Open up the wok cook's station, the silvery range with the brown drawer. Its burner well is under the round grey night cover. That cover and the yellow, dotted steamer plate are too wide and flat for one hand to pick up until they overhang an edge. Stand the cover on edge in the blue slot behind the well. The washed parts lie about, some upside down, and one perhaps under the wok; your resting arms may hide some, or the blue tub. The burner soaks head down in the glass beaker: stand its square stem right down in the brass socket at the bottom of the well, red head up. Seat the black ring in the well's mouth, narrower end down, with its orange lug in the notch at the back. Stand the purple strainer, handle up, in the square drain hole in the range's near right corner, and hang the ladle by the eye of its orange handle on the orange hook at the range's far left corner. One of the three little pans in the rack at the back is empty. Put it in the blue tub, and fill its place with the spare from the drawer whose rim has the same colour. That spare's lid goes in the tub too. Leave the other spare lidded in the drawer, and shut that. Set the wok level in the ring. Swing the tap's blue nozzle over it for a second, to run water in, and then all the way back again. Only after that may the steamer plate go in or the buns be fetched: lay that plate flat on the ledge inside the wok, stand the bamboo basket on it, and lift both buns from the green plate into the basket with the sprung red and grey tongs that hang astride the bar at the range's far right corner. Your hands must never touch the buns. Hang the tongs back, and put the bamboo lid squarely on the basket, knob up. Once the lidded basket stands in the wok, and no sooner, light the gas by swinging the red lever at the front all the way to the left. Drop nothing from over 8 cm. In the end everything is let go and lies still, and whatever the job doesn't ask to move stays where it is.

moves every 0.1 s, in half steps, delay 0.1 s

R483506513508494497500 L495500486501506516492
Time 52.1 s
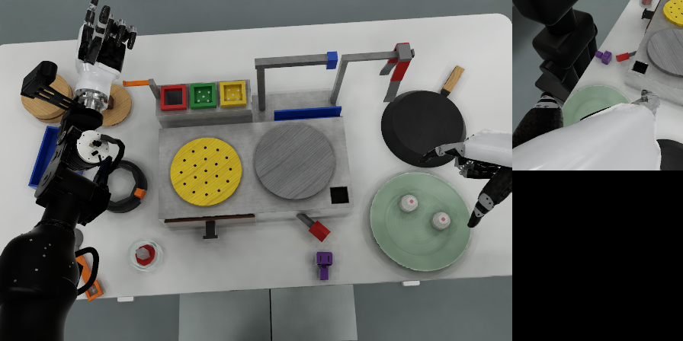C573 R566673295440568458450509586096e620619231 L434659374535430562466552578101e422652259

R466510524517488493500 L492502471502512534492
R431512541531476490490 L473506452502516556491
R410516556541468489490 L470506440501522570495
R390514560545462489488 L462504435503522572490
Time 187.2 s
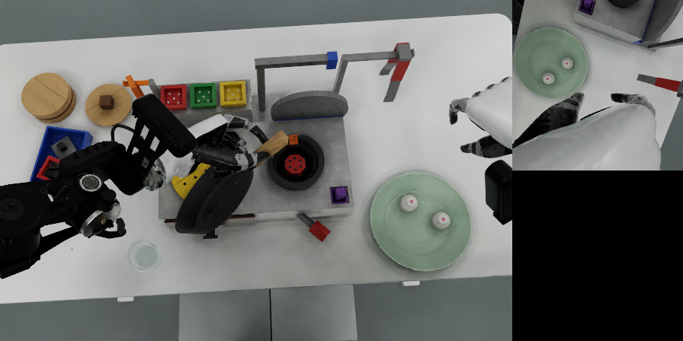C573 R575662313480598508472486595034e620608222 L502659306597520487504539592018e406604256

R558498504488518497500 L559534490541532543490
R526498502494508500500 L565540488543532543490
R506496502 L571544489543534541490
L581548484544536537490
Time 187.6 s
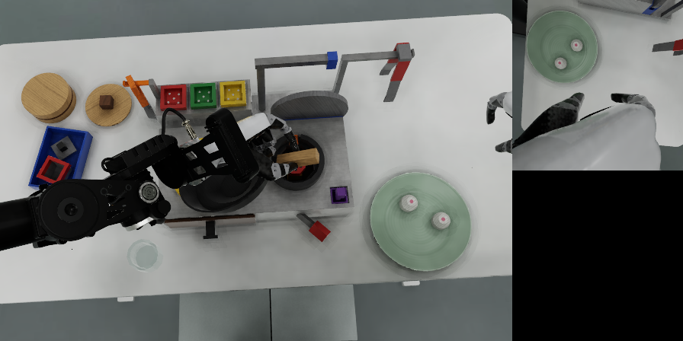C573 R582662313482598505480492598034e620608221 L513667305582554478517513598018e421599263

L586550480546536535490
L592550474542536531490
L594548476540534527490
L573540489527524516490
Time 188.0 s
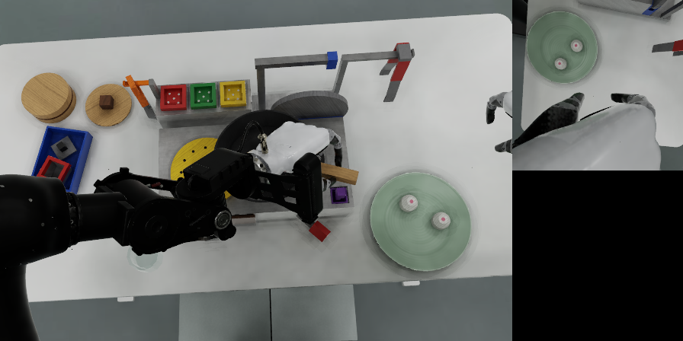C573 R582662313482598505480492598034e620608221 L531677302562576482540489591018e440600268

L554534500513514509490e543540509
L530526508506506504490e513540511
L518520507
L506510506
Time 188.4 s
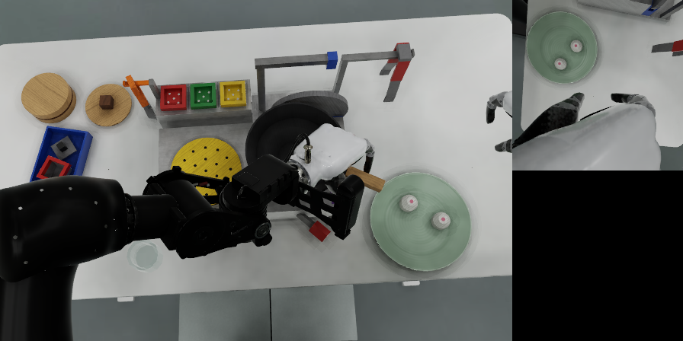C573 R582662313482598505480492598034e620608221 L538682303558580483546485587018e449604269

L502502500
hold
hold
hold
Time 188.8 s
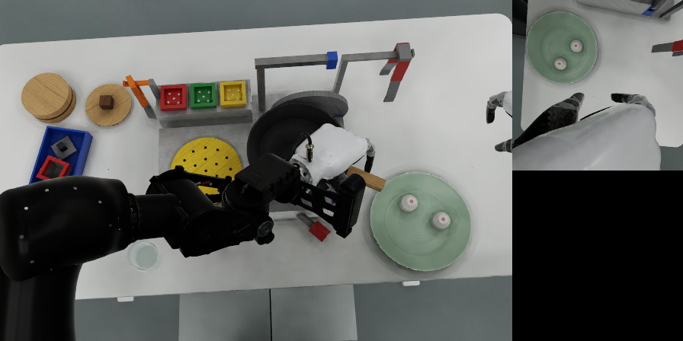C573 R582662313482598505480492598034e620608221 L538682303558580483547485587018e449606269

hold
L502504502500498498490
L504510504498496496490
L502518502
L502522500
L500520498e487532507
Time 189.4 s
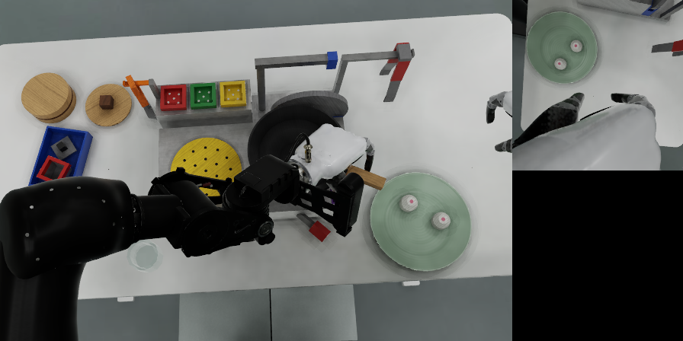C573 R582662313482598505480492598034e620608221 L539684304560579483545485588018e449608270

L500516498e483532507
L498510500498498500516
L498504502500498500516
L498504500500498500513
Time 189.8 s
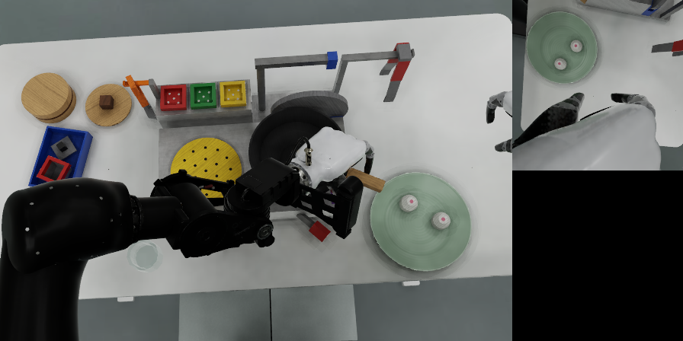C573 R582662313482598505480492598034e620608221 L539686304560579484545484588022e448612270

L498504498
L500504498
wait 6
R481498517502494500496 L496490502
R460496533504488500500 L492480501
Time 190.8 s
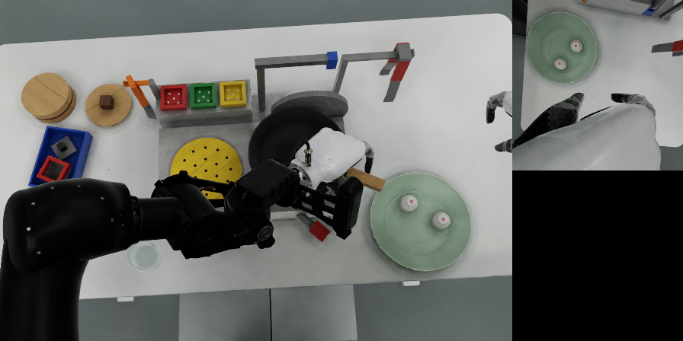C573 R581662314482598505479491597034e619608224 L539686303559579483544485588024e447611270

R428496553504478498494 L481462507
R407496568504470498495 L471454508
R393498575506466496491 L441456514502496504500e442466492
R392500577507468492493 L415464514503494508500e429464487
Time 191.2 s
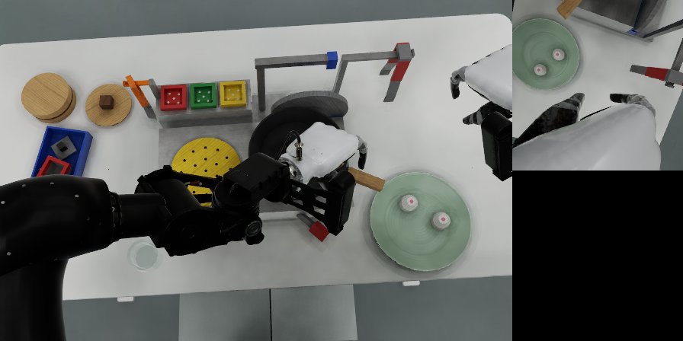C573 R568661325482598506464488593029e616610237 L534680303559579483545486588024e442607269

R389502574507468492490 L388472518503490512500
R387504572509468491493 L374474517505490514500
R385506568511468489492 L371474517505490512500
R383508566511470489495 L372474517505488512500
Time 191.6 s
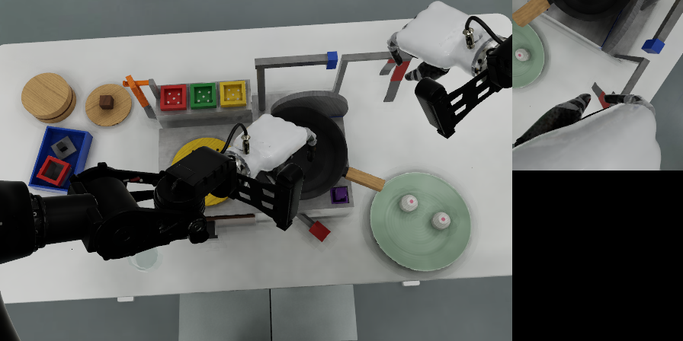C573 R545661342488599510442485580011e602613258 L508676306551585488541488591024e425597264

R381512562511468487493 L372474517505488512500
R380516558513468485500 L371472517505490512500
R394526547513470485500 L371474517505490512500
R409536538511474485500 L374474517505488512500
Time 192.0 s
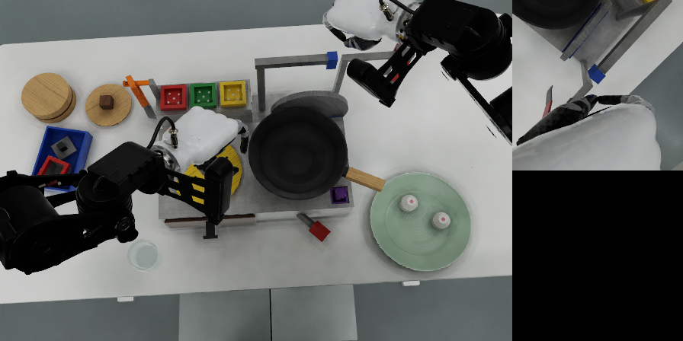C573 R527663354494598516427485567000e586614270 L485673308543590493536490593024e412591255

R445540518507484490500 L375474515505488512500
R470540502502492496500 L373472515505488512500
R499534486498498496500 L373472515505488512500
R506522474496498498500 L376472517505490512500e444510434
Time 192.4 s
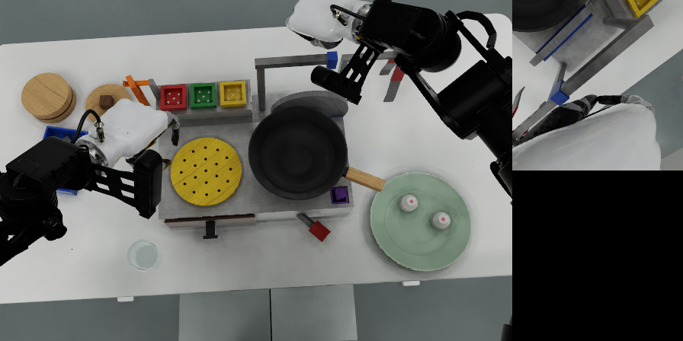C573 R516670356498598520420486558000e576617274 L456669310532595498530492595024e399589241

R511510461496494498500 L374474517505490512500e450516436
R515506453494490498500 L371476517505488510500
R510504447492490497500 L375478513505488510500
R506504446492490497500 L383476514505488510500
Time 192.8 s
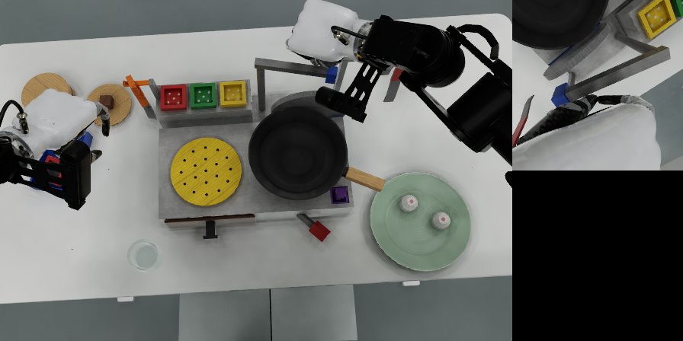C573 R517671347498599516416490553000e582616272 L430666313523597502525492597024e391591230

R498502448494488498500 L415482510503492508500
R492500449492486497500 L443486508504494504500
R487500453492486497500 L476492504
R483500457492486495500 L492494501
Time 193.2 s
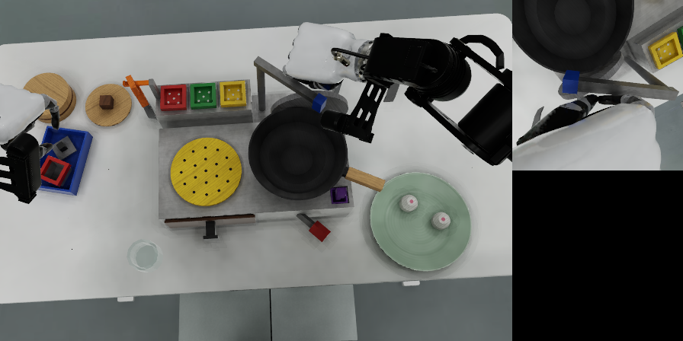C573 R515671337498599511411493545000e585614271 L417663314518598505520492598024e388592225

R484502467494488496500
R486504477496492498500
R491506483496494498500
R493506487
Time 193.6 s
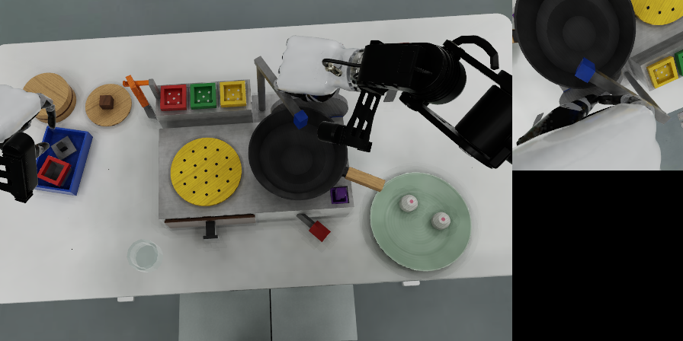C573 R512671332499600508408495540000e585613271 L417663314518598505520492598024e388592225

R502502494
R508498499e498484498
R512486501e498476496
R510470505
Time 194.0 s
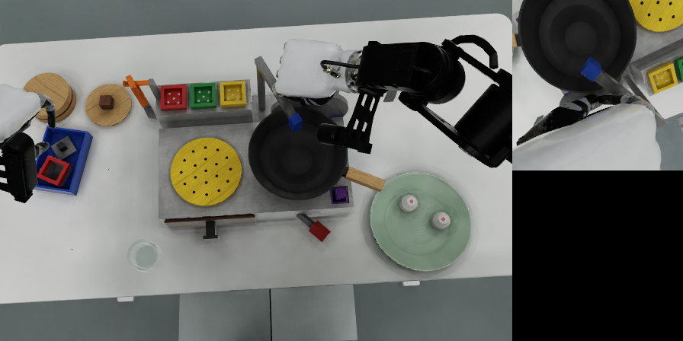C573 R512670331499600507408497539000e584611270 L417663314519598505521491597024e388592225

R506470506
R506478504
R504488502
R504496502
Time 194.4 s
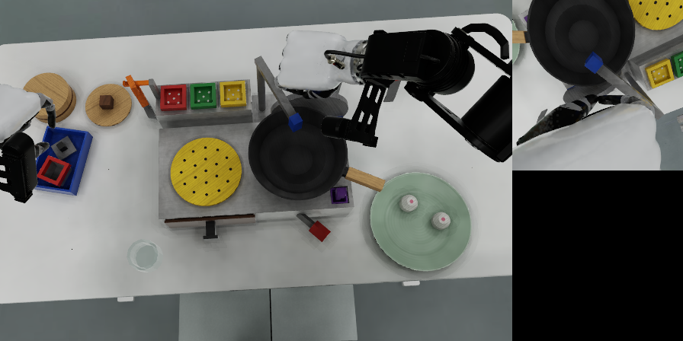C573 R513665332499600507408496539000e584609270 L417663314519598505521491597024e388592225

hold
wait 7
R492500495
R482500493
R467500486
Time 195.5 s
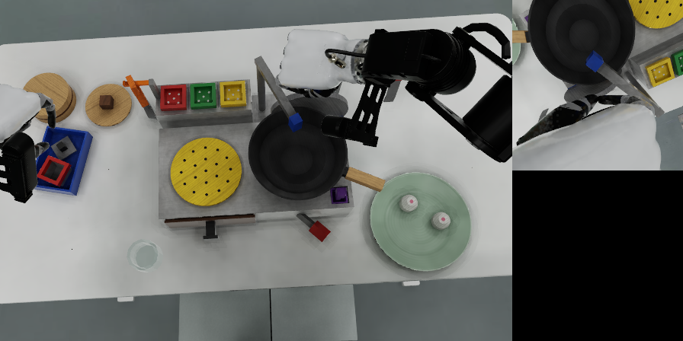C573 R512666331500600507408497540000e584608270 L417663314519598505521491597024e388592225

R455500481500496500500
R451500479
R451498481
R453500481
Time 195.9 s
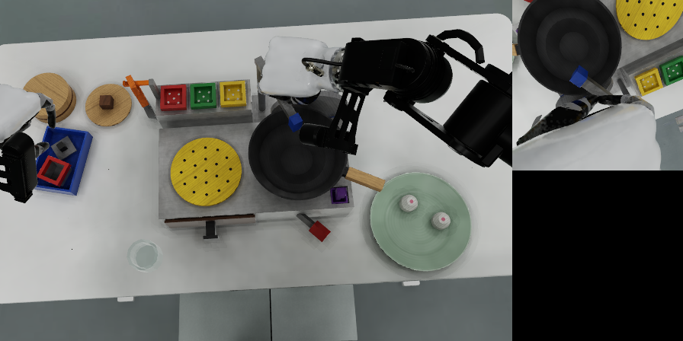C573 R504666328500600507408497539000e580608271 L417663314519598505521491597024e388592225

R453504481498496500500
R467516486
R479524490
R496528496
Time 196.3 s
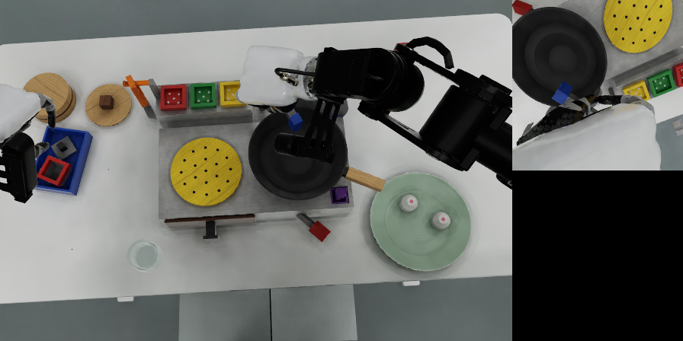C573 R498667326499600506408497538000e577609273 L417663314519598505521491597024e388592225

R508528499
R526518508502504500500
R539508513504510502500
R549502519506512502500
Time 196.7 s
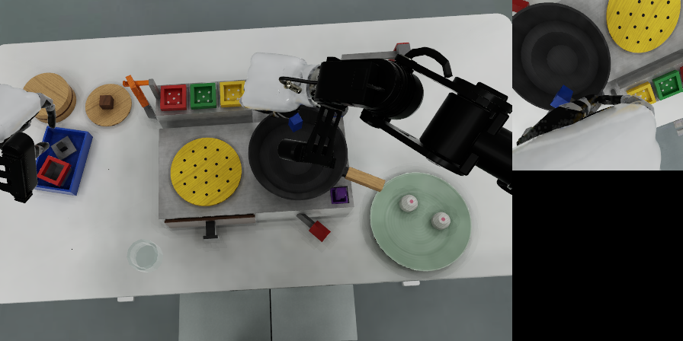C573 R502671327499600508409496540000e580611272 L417663314519598505521491597024e388592225

R552502524506512502500
R550502532506514502500
R548502537506514502500
R541502543508514501500
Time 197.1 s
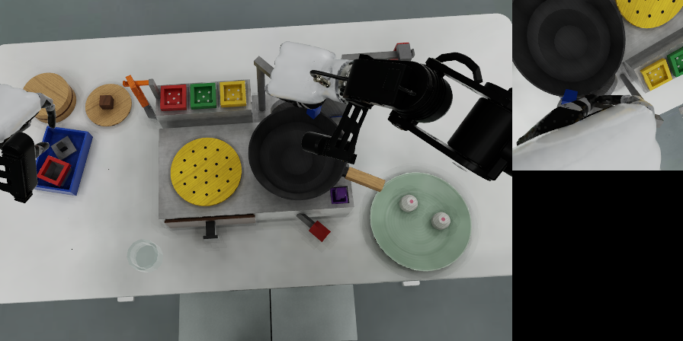C573 R511671332497599512412492548000e586612270 L417663314519598505521491597024e388592225

R537504547508516501500
R527502544508514503500
R523502544508514503500
R516502535506512500500
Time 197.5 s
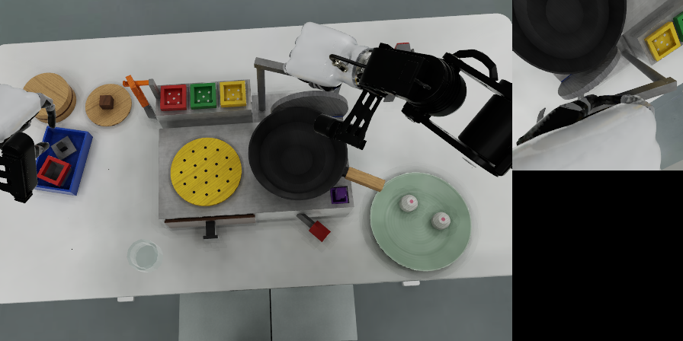C573 R516671341498598518417488555000e587613270 L417663314519598505521491597024e388592225

R508504525504508500500
R501504514
R501502510502504500500
R500498500
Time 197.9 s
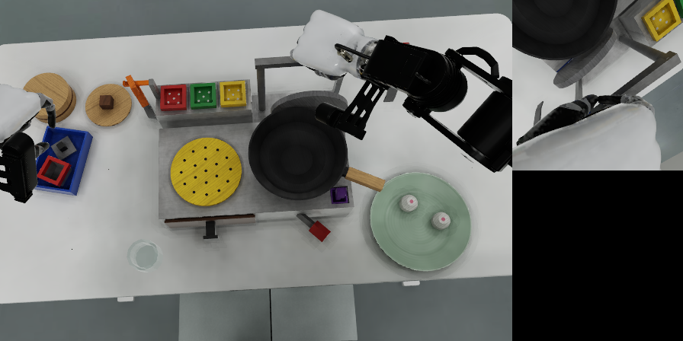C573 R518671345498598520421486559000e586614270 L417663314519598505521491597024e388592225

R500496494
R501482492
R498468494
R498468498
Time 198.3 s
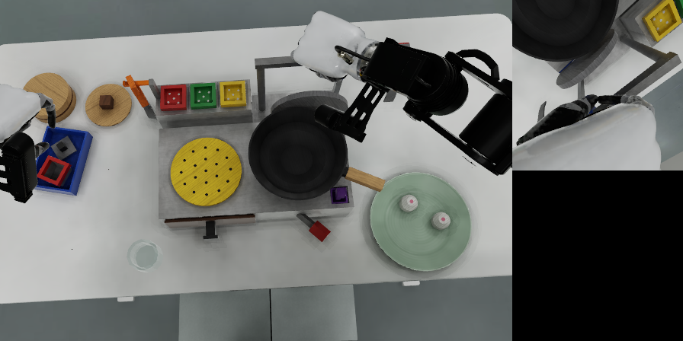C573 R519670344499598520421487560000e587613270 L417663314519598505521491597024e388592225

R498476500
R498486500
R498492500
hold
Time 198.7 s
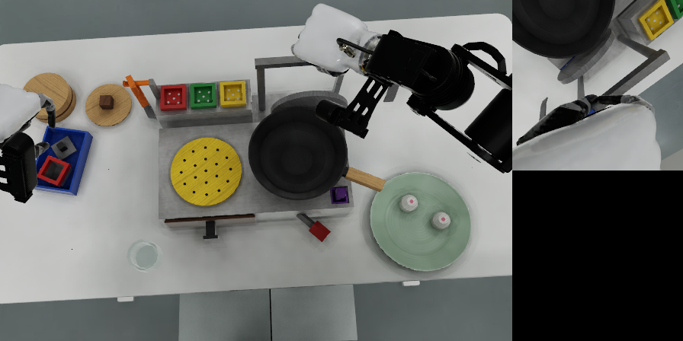C573 R519666344499598521421486560000e588611269 L417663314519598505521491597024e388592226

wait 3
R521498489498506502500 L526518506500510504506
R542496479496512504500 L551534512501522508506
R580496468491524507500 L581558514499534514514
R603496455489530511500 L599572515499540516513
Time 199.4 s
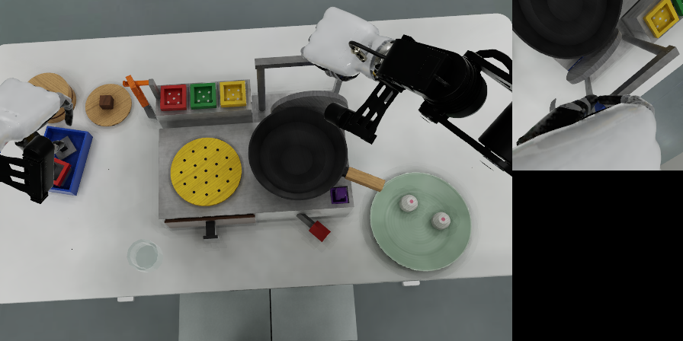C573 R523665340497598518425486565000e593611265 L424667317515599505531490595029e391592231

R620496452491534511500 L611582516499544518519
R620496452491536511500 L613586518499546518515
R620496450489536511500 L611584518501544518515
R620494450489534511500 L609580516501542516510
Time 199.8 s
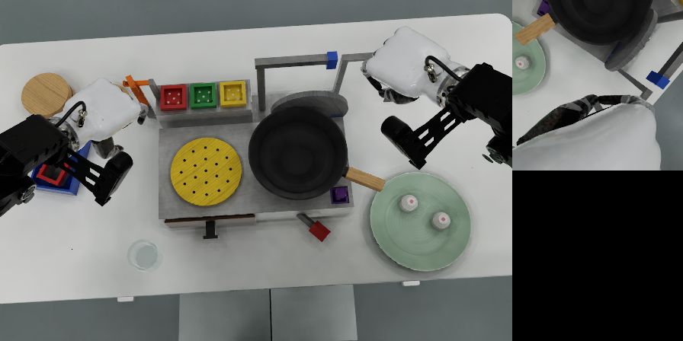C573 R547664329491599511446486583000e609610249 L448683322503600504562495578050e404594250

R622494450491536509500 L584562510499532512507
R624494449491536509500 L560546504497522510500
R616494450489534511500 L528524502500512504500
R610494454491534511500 L512510499
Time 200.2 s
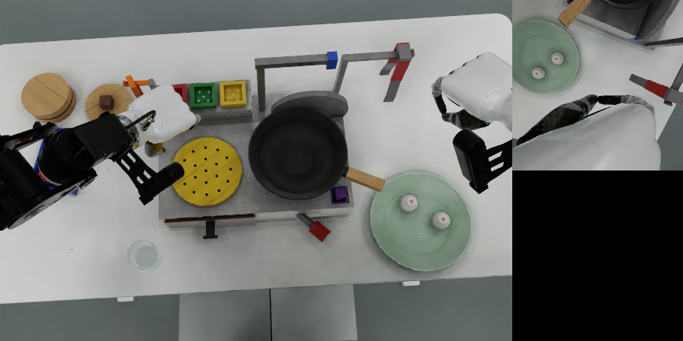C573 R567662320486599507465488593000e617608234 L460691324497600504574499567054e414598260

R583496466493524508500
R558500474496516504500
R529502488498508502500
R510504495
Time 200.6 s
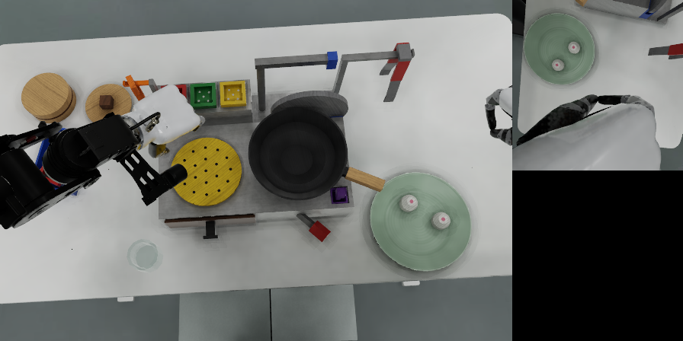C573 R581661314482598506479491597000e620607222 L461692324497600504575499566054e414599261

hold
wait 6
L498508500
L498518500498498502500
L496526498
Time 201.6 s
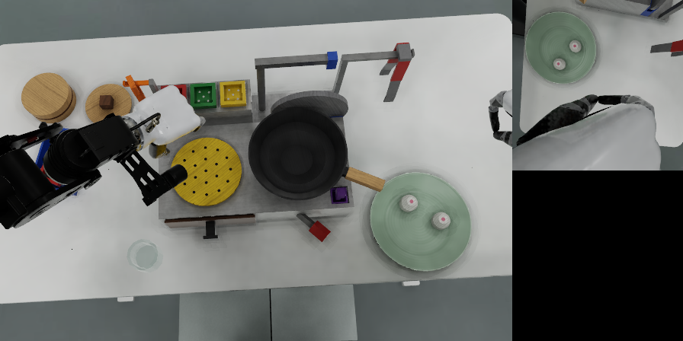C573 R582662313482598505480491598000e620607221 L461693324497600504575500567054e415600261

L498530498
L498524498
L500514498
L500504500
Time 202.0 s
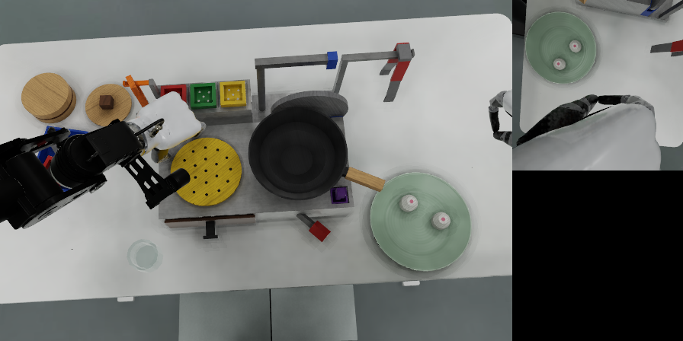C573 R582662313482598505480491598000e620607221 L461698323497600503574500567054e415602262

hold
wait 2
L507500492
L513500485
L524500472
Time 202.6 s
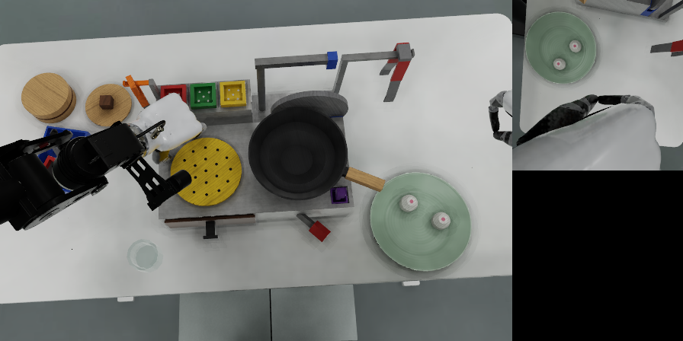C573 R582662313482598505480491598000e620607221 L461698323496600504574500567054e416602263

L533500464
L537500460
L539500459
L537500460
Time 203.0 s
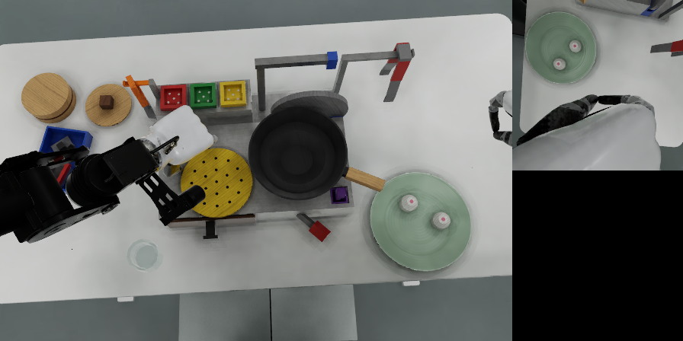C573 R582662313482598505480491598000e620607221 L467698316496600504574500568054e417601262

L535500460500502498500
L526500470
L520500477
L509496491
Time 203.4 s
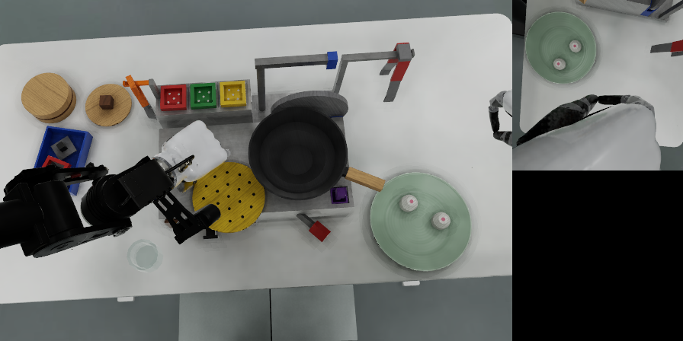C573 R582662313482598505480491598000e620607221 L472698310497600504574499567054e418600263

L502490498
L498474504
L497462508
L500464506
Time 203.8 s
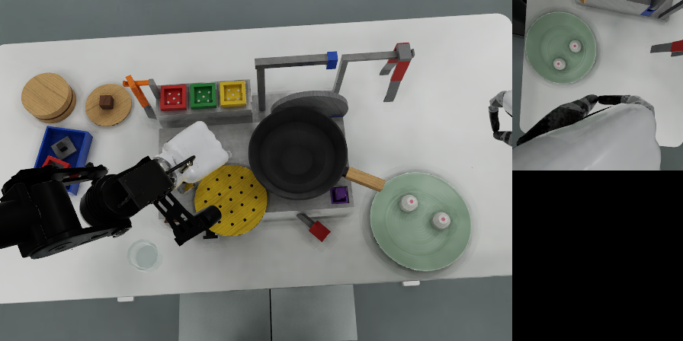C573 R582662313482598505480491598000e620607221 L472695310497600503574500567054e417598262

L500472504
L500484500
L502492500
hold
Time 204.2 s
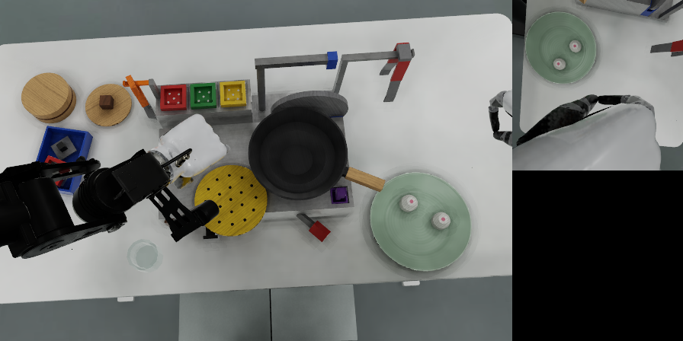C573 R582662313482598505480491598000e620607221 L472691310497600504574500567054e416595260

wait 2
L501484490493492489496
L501470480484484477500
L505446460477476456494
L508432442472470442495
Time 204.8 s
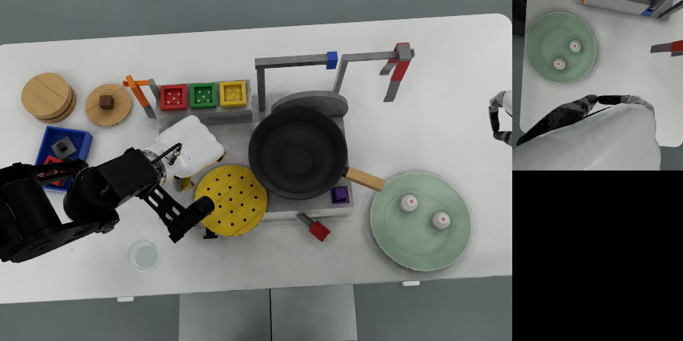C573 R582662313482598505480491598000e620607221 L474686305514599493567495574054e409595255

L505446426466466441490
L502470414462464445493
L504506410453464455493
L506528412444464464495
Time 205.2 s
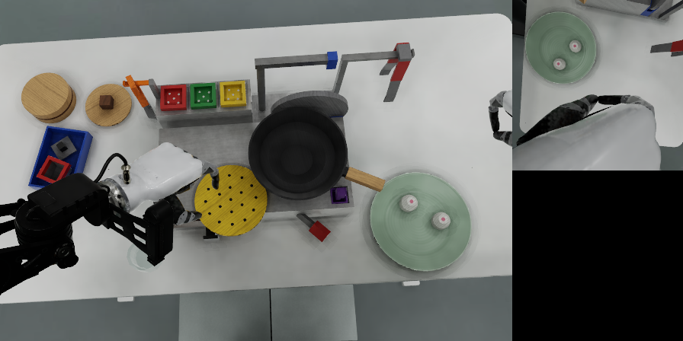C573 R582662313482598505480491598000e620607221 L476679288555580477543497590040e396598245

L514538419438464470495
L517540425436462471500
L522534437438464472500
L526528444438464472500
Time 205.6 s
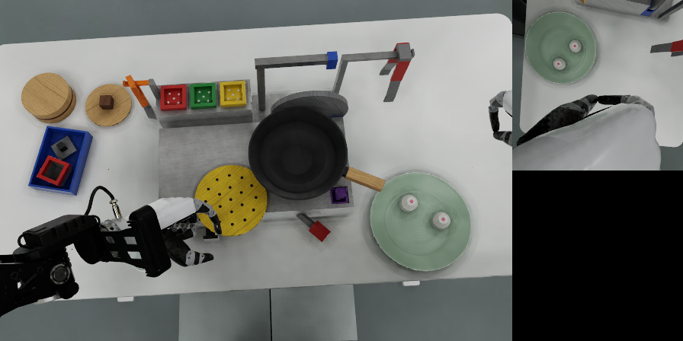C573 R582662313482598505480491598000e620607221 L479685274578552465520532592035e392605244

L529520454440464472500
L531516460440462472500
L530512472440460470495
L529508480440458468495
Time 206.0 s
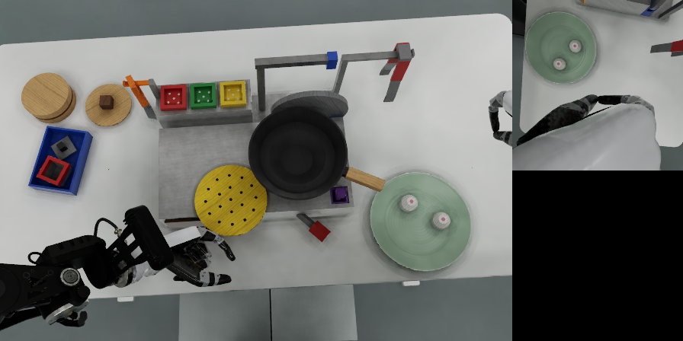C573 R582662313482598505480491598000e620607221 L486688267595518475507567574032e392614245

L527506492444456468500
L524506500446456470500
L517508509448454470500
L511510517450452470500e493556485
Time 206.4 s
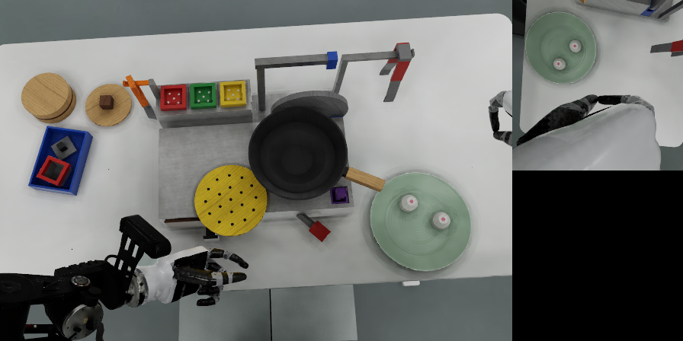C573 R582662313482598505480491598000e620607221 L490688267600494502504588548030e391622245

L500518522450450472500e493556481
L494524526448446472500
L486528527452446477500
L480532525455450479500
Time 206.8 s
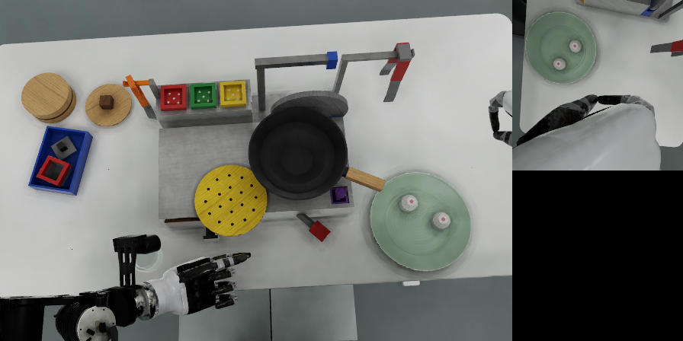C573 R582662313482598505480491598000e620607221 L489692275586483549512598513030e390633242

L475534520459452481500
L471538518463454485500
L479530511473466490500
L488522505482478493500
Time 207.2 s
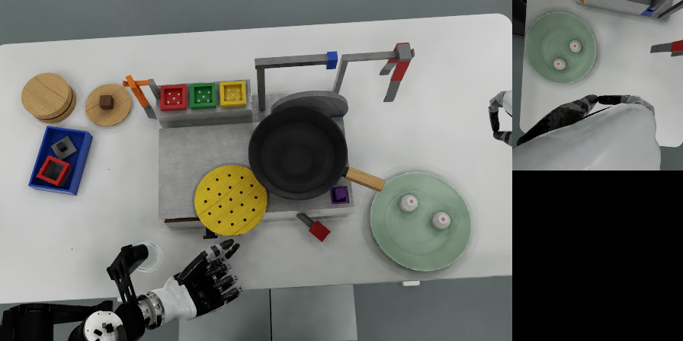C573 R582662313482598505480491598000e620607221 L484698279566490574521598494030e390639240

L494510502490490495500
L498504498
hold
hold
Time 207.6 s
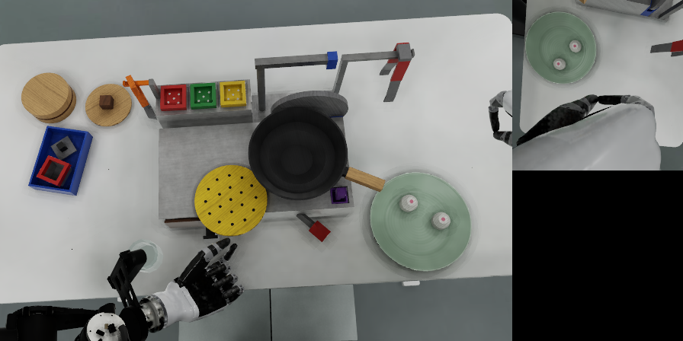C573 R582662313482598505480491598000e620607221 L483700279561493579525596490030e391641239

L499500508
L503498516
L506496524
L508494527
L508496525
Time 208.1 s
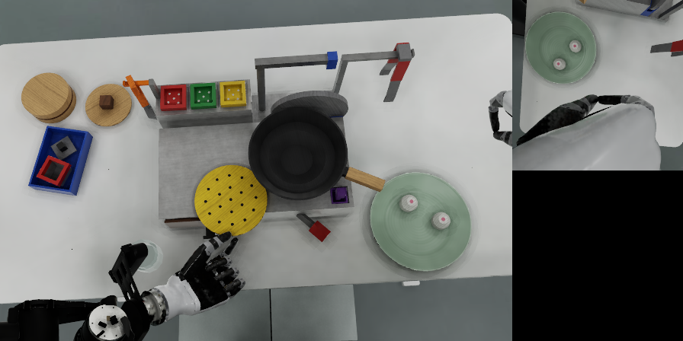C573 R582662313482598505480491598000e620607221 L484699283560493580525596490030e391640240

L508496523
L507498517
L503498510
L502500504502500500472
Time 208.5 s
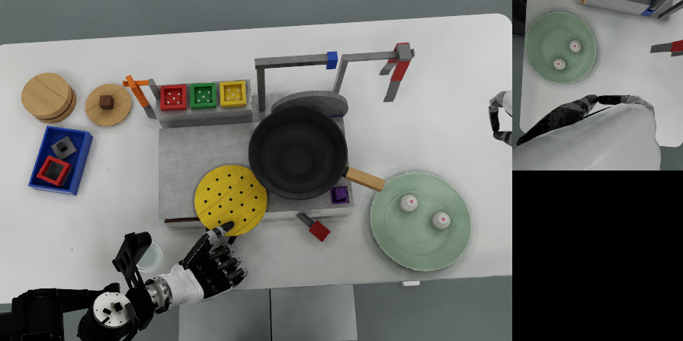C573 R582662313482598505480491598000e620607221 L485699286560493579525596490030e392640242

L502500502502500500472
hold
hold
hold
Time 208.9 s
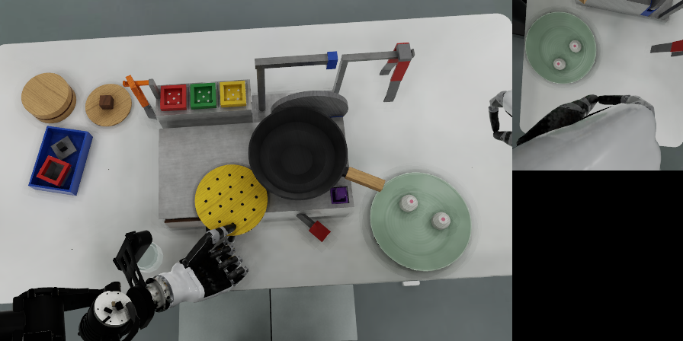C573 R582662313482598505480491598000e620607221 L485699287560492579525596491007e392640242

L494490496
L489478491
L479468486
L473462486
L477470490
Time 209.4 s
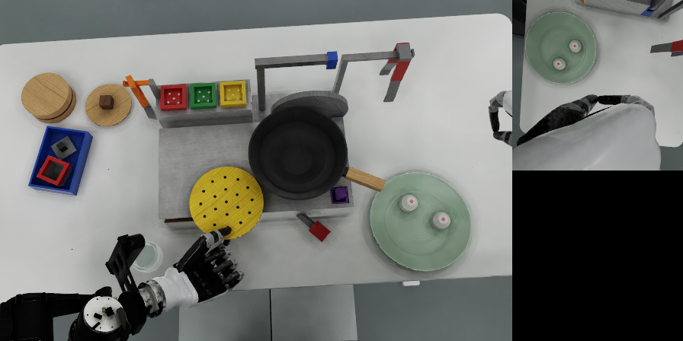C573 R582662313482598505480491598000e620607221 L483694284560492579525596490007e390637240

L482478493
L490488495
L496496500
hold
